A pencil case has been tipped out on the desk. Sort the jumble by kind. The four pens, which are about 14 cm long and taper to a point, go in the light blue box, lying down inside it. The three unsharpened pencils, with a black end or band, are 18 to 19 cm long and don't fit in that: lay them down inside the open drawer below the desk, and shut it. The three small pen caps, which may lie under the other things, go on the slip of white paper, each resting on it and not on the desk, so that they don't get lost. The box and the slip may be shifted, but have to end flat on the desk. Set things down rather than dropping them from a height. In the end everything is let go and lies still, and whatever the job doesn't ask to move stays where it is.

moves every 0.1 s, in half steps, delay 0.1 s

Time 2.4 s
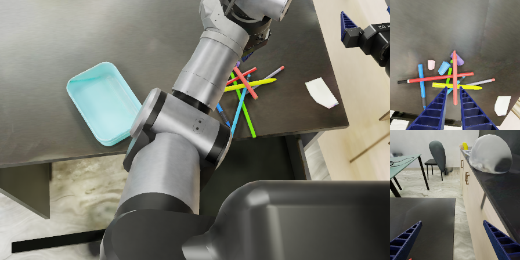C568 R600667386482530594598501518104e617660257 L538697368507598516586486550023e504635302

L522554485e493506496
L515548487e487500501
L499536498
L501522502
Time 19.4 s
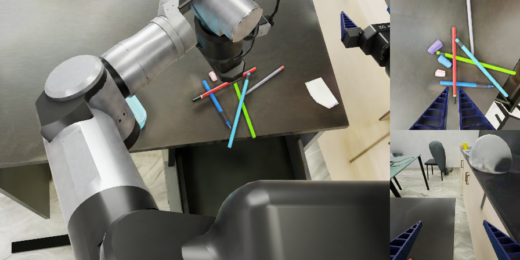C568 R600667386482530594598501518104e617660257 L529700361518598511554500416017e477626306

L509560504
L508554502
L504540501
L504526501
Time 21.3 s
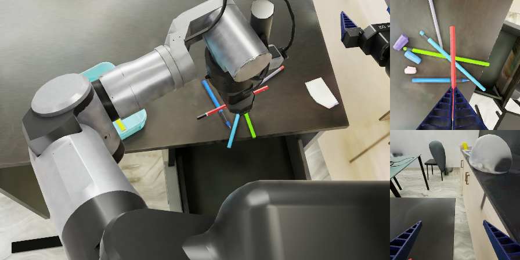C568 R600667386482530594598501518104e617660257 L534700341519598510546500411005e470630300

L519514358500516500496
L518516360500516500496
L517530364499518498496
L518542368499520498496
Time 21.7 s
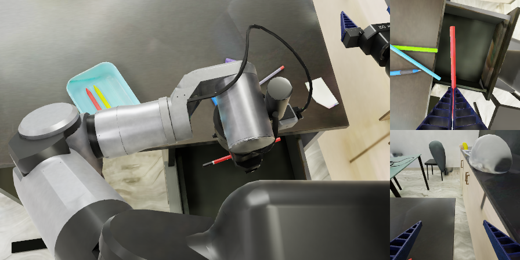C568 R600667386482530594598501518104e617660257 L538703313520598508536501407005e464636291

L513578398498520500496
L512606427498522500496
L499628463498518501496e508538451
L496636483498514500496e517538457
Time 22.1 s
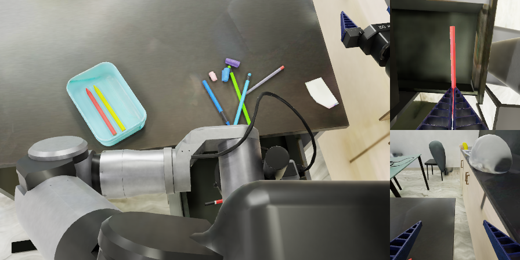C568 R600667386482530594598501518104e617660257 L541720296523597505521501402005e464644282

L491640496
L491640496
L493632496
L493624496
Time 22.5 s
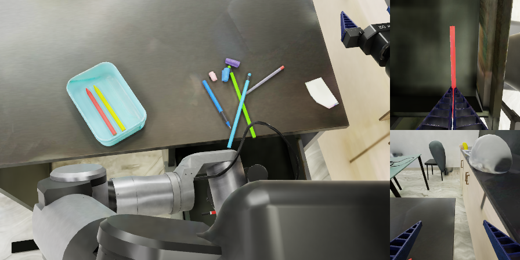C568 R600667386482530594598501518104e617660257 L541748295524597504516500401005e470650276

L492588498
L490556500
L496524501
L499508498
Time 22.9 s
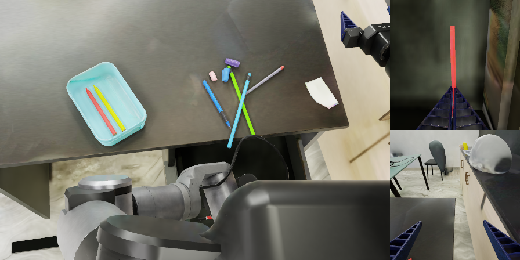C568 R600667386482530594598501518104e617660257 L540764295523597504517500401005e478654274

hold
hold
L500510498
L500522498
L499544498
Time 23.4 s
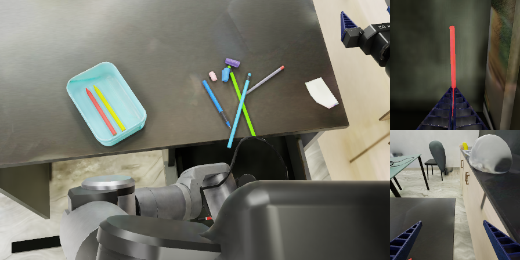C568 R600667386482530594598501518104e617660257 L540766295523597504517500401005e480655273

L499560498
L494554499
L492540500
L494528501
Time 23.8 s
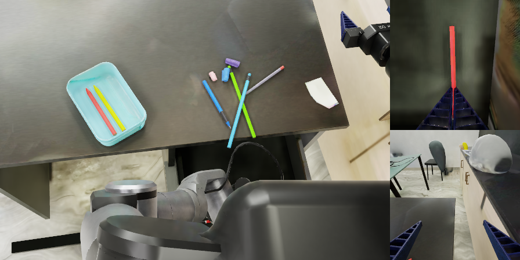C568 R600667386482530594598501518104e617660257 L541776295523597504517500401005e487657272

L497520503
L497512503500500502514
L499504504500500502510
L500500502500500500506
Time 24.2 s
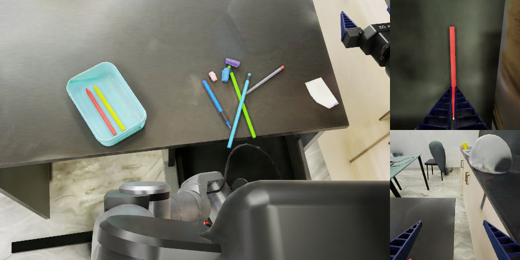C568 R600667386482530594598501518104e617660257 L540779294522597503517500401011e492657272

hold
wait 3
L500484502
L500468500
L504430501
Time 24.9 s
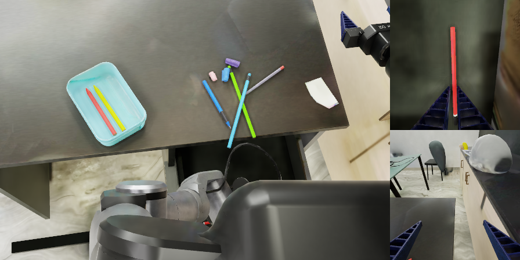C568 R600667386482530594598501518104e617660257 L540777295522597503517500401014e489657273

L506400499
L510376502
L512366503
L511362505
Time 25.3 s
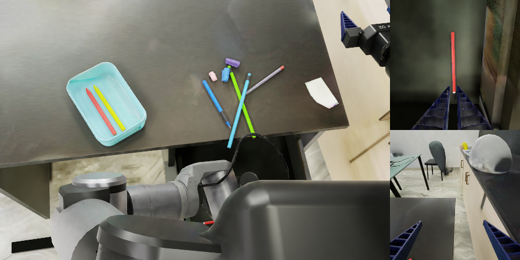C568 R600667386482530594598501518104e617660257 L539757294521598503517499402014e474653274

L511362505e456476510
L508370508498484500507e472484505
L507376512494466501507
L502386515491452502505
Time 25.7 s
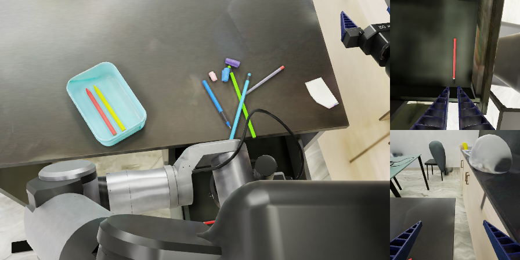C568 R600667386482530594598501518104e617660257 L539730295521598503525497403018e467648277

L501390523491440504500
L502406527489436503500
L502418535489436503500
L494434550490436506500
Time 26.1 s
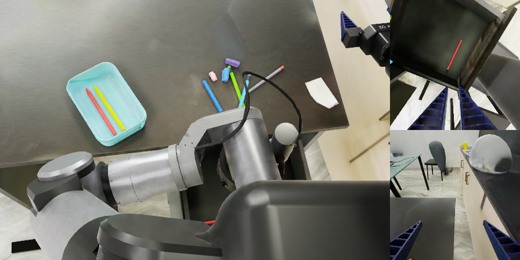C568 R600667386482530594598501518104e617660257 L538710298516599502564491424021e469647280

L492444564493436504500e517474549
L484460581492434506500e506464557
L477470599494436507500
L476484605494434507500
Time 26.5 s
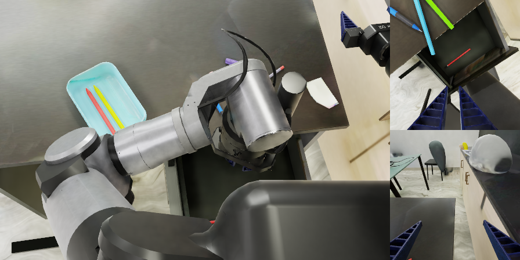C568 R600667386482530594598501518104e617660257 L536700312511599501592491462021e473644289

L477494610494432507500
L475498609494432509500e520456552
L476498607494432509500e519448556
L473498602498438510500
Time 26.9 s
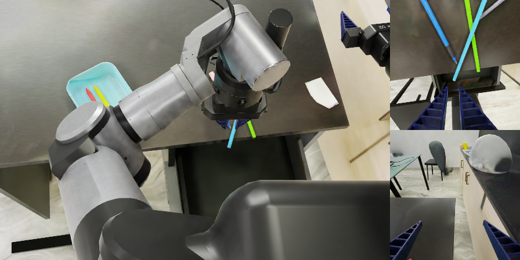C568 R600667386482530594598501518104e617660257 L532699333505600500599495510021e478638297

L477500591499442506500
L486498565499460504500
L492498541499474504500e510466525
L499500520500488502500e500476516
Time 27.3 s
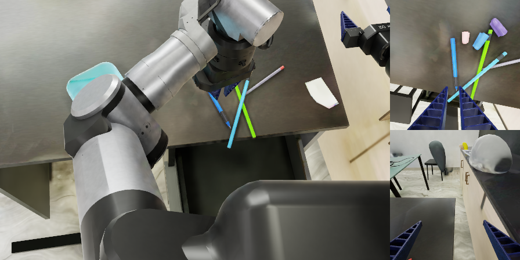C568 R600667386482530594598501518104e617660257 L528698349501600500590499544021e483632304

L491500510
hold
hold
hold
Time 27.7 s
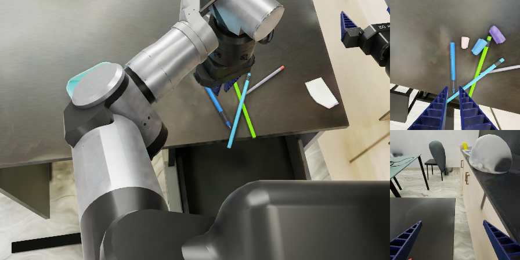C568 R600667386482530594598501518104e617660257 L527698351500600500589500546021e484629305

L498512500
L498526501
L496548499
L499560498500502500500
L499554496e503508495
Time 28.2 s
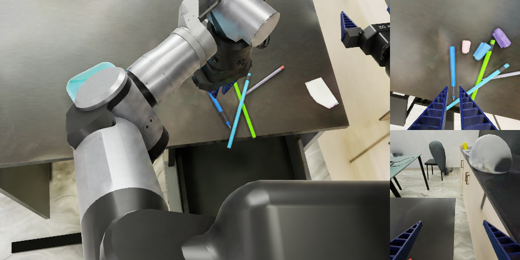C568 R600667386482530594598501518104e617660257 L527705352500600501589500546021e484630305

L501542496e504502499
L498528500
L498520500
L502512499498500500478
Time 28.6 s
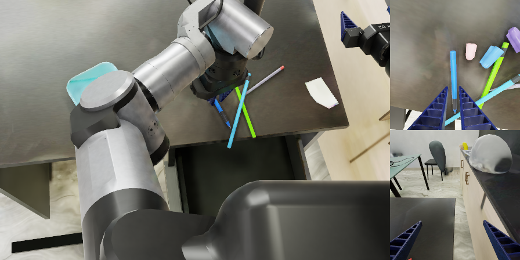C568 R600667386482530594598501518104e617660257 L526712351500600500589500546021e485632304

L500506498498500500478
L500502498500500500491
L500502498500500500494
L501502496500500500494
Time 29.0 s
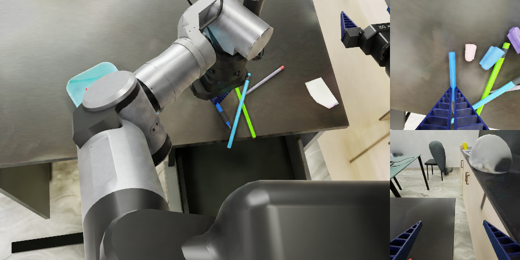C568 R600667386482530594598501518104e617660257 L527713351500600500589500545006e486632304

L500502498500498500494
hold
hold
hold
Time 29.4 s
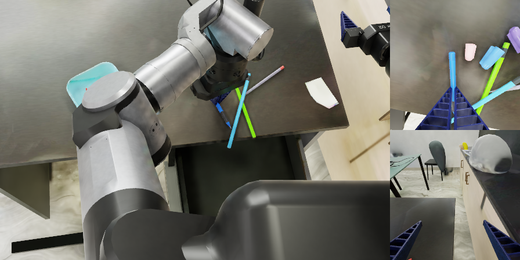C568 R600667386482530594598501518104e617660257 L527713351500600500589500546006e486632304

L499488498
L499474498
L485450501
L471434501
L438426499502496499494
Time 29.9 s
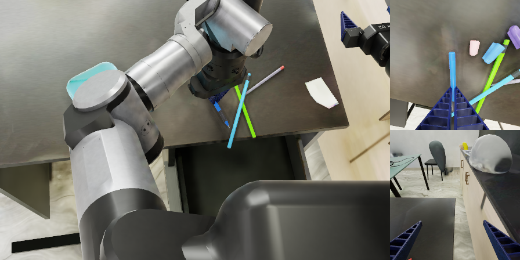C568 R600667386482530594598501518104e617660257 L524707350499600499589501546006e481630304

L415424493502492499494
L391446492502492500494e402464478
L387468489502494499494e404462470
L376488486500494500494
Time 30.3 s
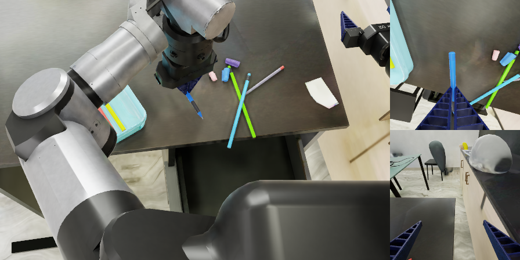C568 R600667386482530594598501518104e617660257 L505695348500600500586500551006e465625300

L378494486500494500494
L377496488502494500494
L378498486502494500494
L387502489500494500494
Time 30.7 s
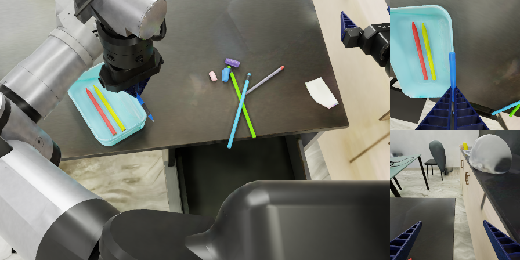C568 R600667386482530594598501518104e617660257 L479695345499600500584500554006e449620291

L397506491500492500494
L429506495502494499494
L454504495
L484500500
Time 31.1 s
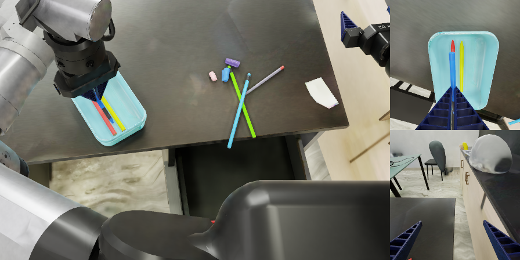C568 R600667386482530594598501518104e617660257 L461696343500600500582500557006e442617284

L495498503
L503496505
L501496504
L501496504
L501496502
L501498502
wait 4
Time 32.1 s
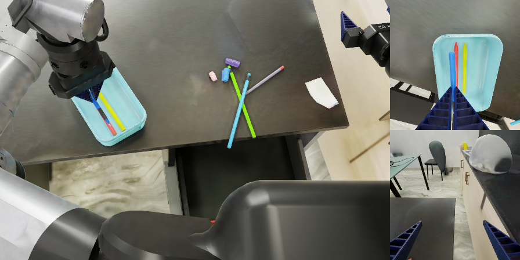C568 R600667386482530594598501518104e617660257 L459696343500600501582500557006e441617283

L500516502500502500494
L497534503500506500494
L498552500
L497560497
L499550494
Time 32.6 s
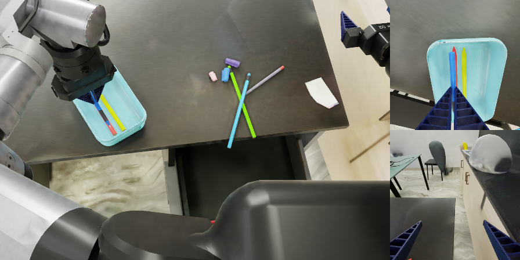C568 R600667386482530594598501518104e617660257 L459703344500600502584499555006e443619284

L499534494
L499518496498500501514
L497510495498500501510
L499504498500500500507
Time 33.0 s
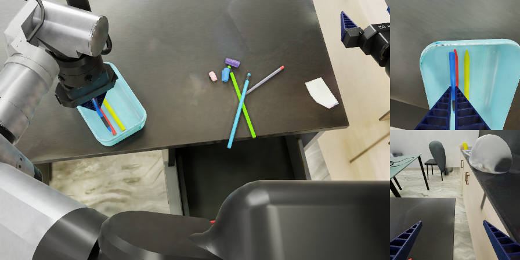C568 R600667386482530594598501518104e617660257 L459709344500600501583500555012e445622284

hold
hold
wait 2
L499482498
L500464500500504500500
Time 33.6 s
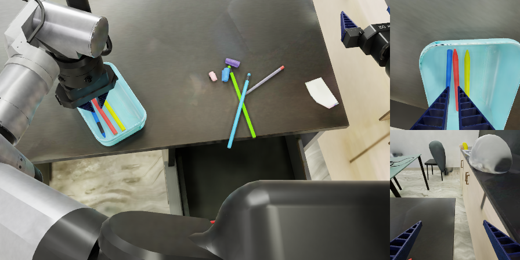C568 R600667386482530594598501518104e617660257 L459709343500600501584500555016e444622284

L518432500504520499500
L537406501509536498500
L586438501511540499500
L626482498510538500500
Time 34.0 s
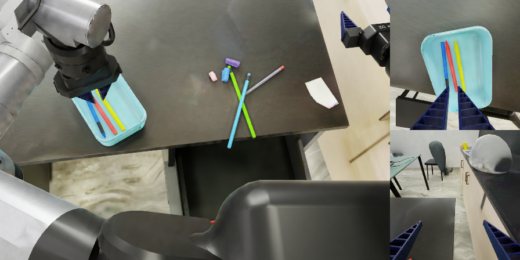C568 R600667386482530594598501518104e617660257 L464695343501600504591498541016e442617283

L648506491509540498500
L646508493508538500500
L644508492508538500500
L646508493508538500500
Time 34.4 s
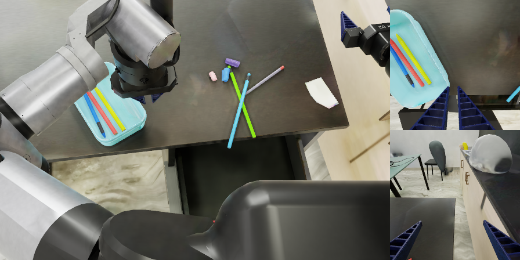C568 R600667386482530594598501518104e617660257 L493695342502599511599496515016e449622289

L642508492510538502500
L645508490510538502500
L634508492510536502500
L625508494509532504500
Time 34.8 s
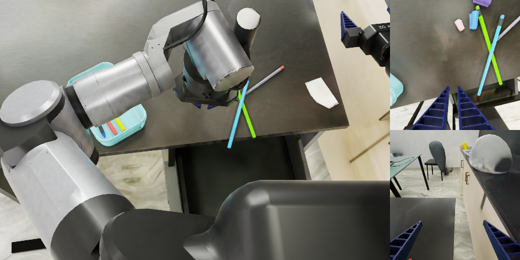C568 R600667386482530594598501518104e617660257 L522697341505598517599497487016e464628298

L588506495505522503500
L557504495503516503500
L520502501501506502500
L509500498
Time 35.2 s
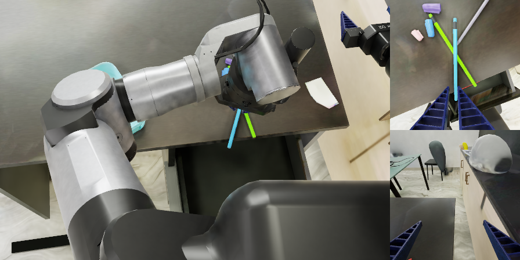C568 R600667386482530594598501518104e617660257 L538698340506598520596500473016e476630303

hold
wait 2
L501512502
L501526504
L502546509
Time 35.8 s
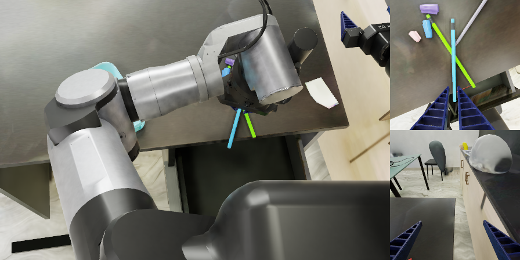C568 R600667386482530594598501518104e617660257 L538700341506598520596500473016e477630303

L502560509
L501554506
L501542504
L501528502
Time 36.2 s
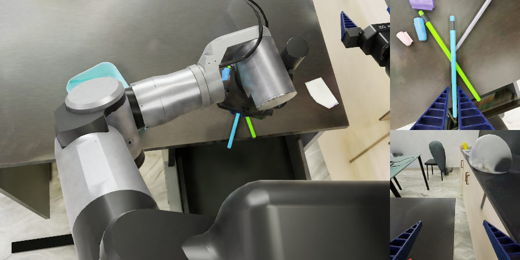C568 R600667386482530594598501518104e617660257 L539709343506598520596500473016e479633302

L501522502
L502514500500502500483
L500506498500502500483
L500502498500500500495
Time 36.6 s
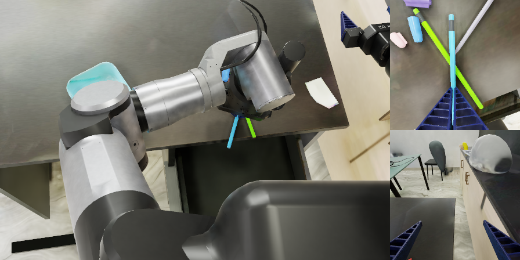C568 R600667386482530594598501518104e617660257 L539713344506598520596500473005e480634301

L500502498500500500495
L500502498500500500495
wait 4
L500486498
L499468498
L498448475500514500495
L499436452499528498495
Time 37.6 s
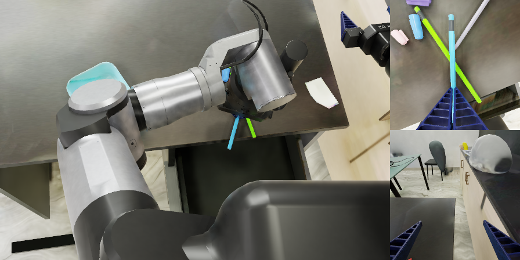C568 R600667386482530594598501518104e617660257 L539709341506598519596500471005e478633301

L502454410497546495495
L500474383497554495495
L498500359495554497495
L498510359496550499495
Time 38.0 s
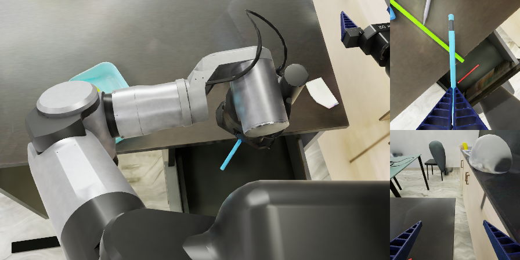C568 R600667386482530594598501518104e617660257 L539702322514598514582497443005e469632298

L497526361494552499495
L498536366494556499495
L496568400494562501495
L497592427492568500495e504526476
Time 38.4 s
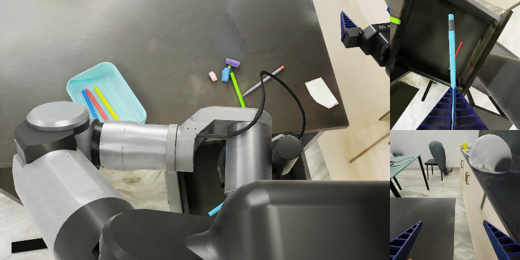C568 R600667386482530594598501518104e617660257 L539709295518598504553493415005e465635292

L493620469493556502495e517532480
L496634491493546502495
L492640506499522504495
L493640504
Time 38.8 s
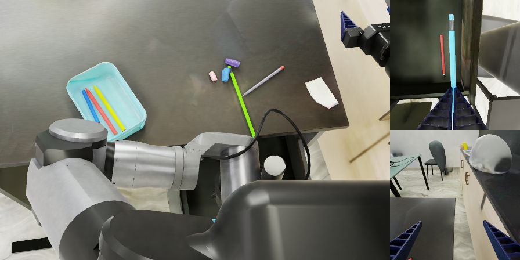C568 R600667386482530594598501518104e617660257 L539733288518598492516489402005e469641289

L492632500
L491624502
L491588504e541532469
L491556504e529522476
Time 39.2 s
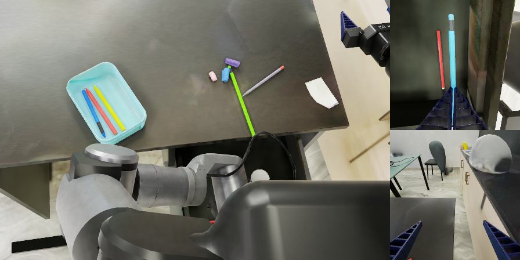C568 R600667386482530594598501518104e617660257 L539759288517598492515490402005e478649283

L499524506
L499506506
L501500506
L501498506
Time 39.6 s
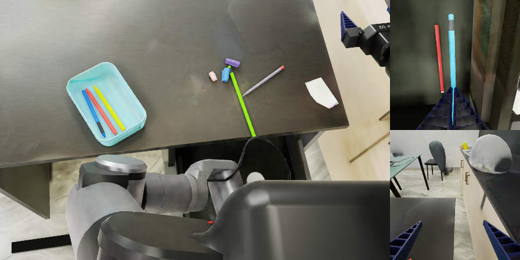C568 R600667386482530594598501518104e617660257 L538764287516598492516490402005e481652280

L503498505
L503498505
hold
hold
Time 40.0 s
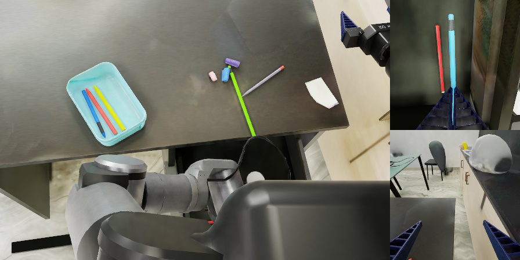C568 R600667386482530594598501518104e617660257 L538764288516598492516490402005e481652280

hold
L500510502
L500522502
L498542501
L495560497
L493554496
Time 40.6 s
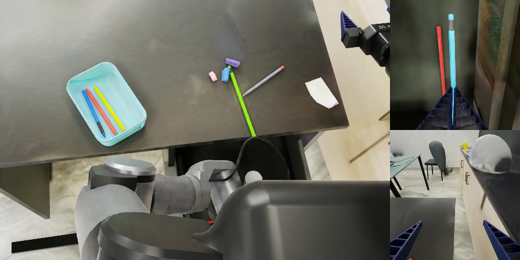C568 R600667386482530594598501518104e617660257 L539770289517598493516490402005e485653279

L490540498
L494528499
L495522497
L497512497500500500514
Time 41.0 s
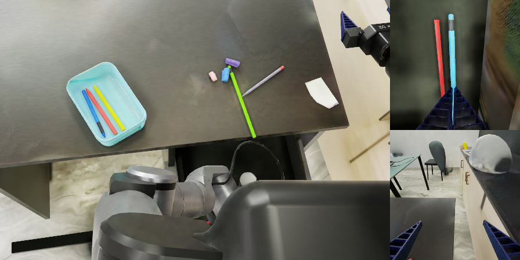C568 R600667386482530594598501518104e617660257 L538777289517598493516490402005e492655277

L497506497500500500510
L497502495498500500506
L499502496
hold
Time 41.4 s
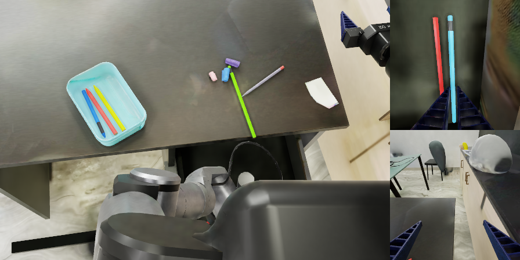C568 R600667386482530594598501518104e617660257 L538778289517598492516489402014e493656277

hold
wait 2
L500484500
L500468500
L500428502
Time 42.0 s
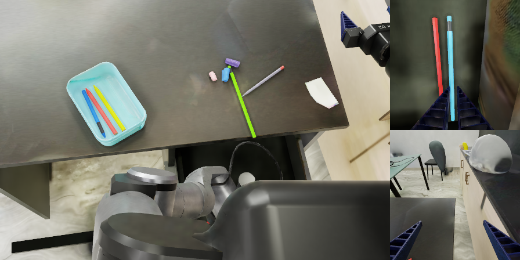C568 R600667386482530594598501518104e617660257 L538776288517598492517489402014e491655277

L502396500
L510372502
L510362500
L510358502
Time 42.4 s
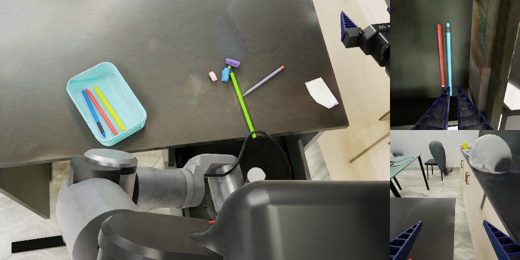C568 R600667386482530594598501518104e617660257 L537755288516598492517489402014e476649282

L507360504e455468516
L506360510504496499512e462472511
L503362513505488497512
L504364524507486496500
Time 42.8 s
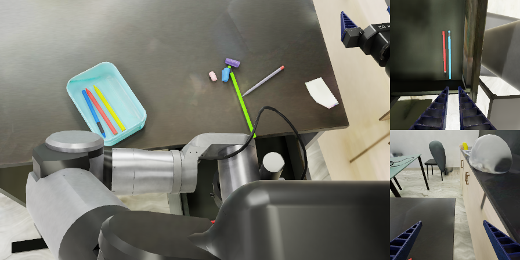C568 R600667386482530594598501518104e617660257 L537727289516598493520490403022e467642287

L502366535509482496494
L510390568510480494493
L516414601510478494500
L518450626509476496500
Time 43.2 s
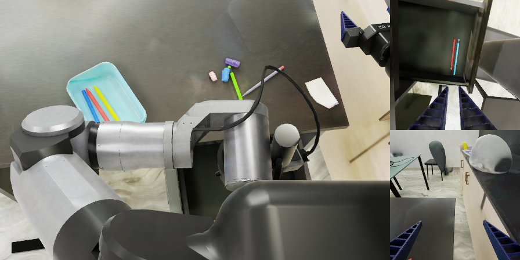C568 R600667386482530594598501518104e617660257 L539701302520598502535495407019e465634294

L522476637509478498500
L524494638507480498500
L524498638507480496500
L522500637507480496500
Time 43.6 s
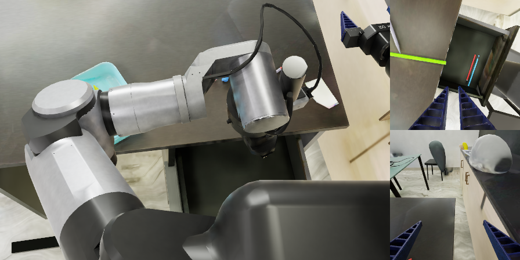C568 R600667386482530594598501518104e617660257 L544698326522597509547498412019e470630300

L522498637505480495500
L522500629505482495500e560494523
L520500620505482495500e565494522
L512500583503486497500
